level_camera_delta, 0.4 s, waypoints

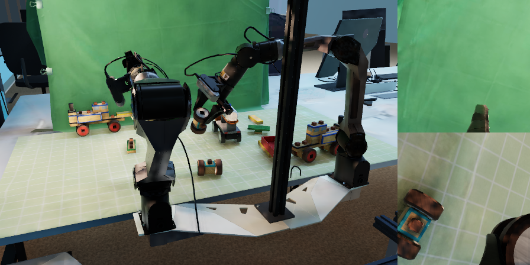R 12 304 946, -55 82 13, -56 -49 67, 51. L -195 183 987, -29 4 96, -32 -95 -6, 54. Camera 499, 0 36 93, 100 0 0

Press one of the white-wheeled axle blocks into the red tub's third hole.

R580471518543462498489 L596543546462543502500
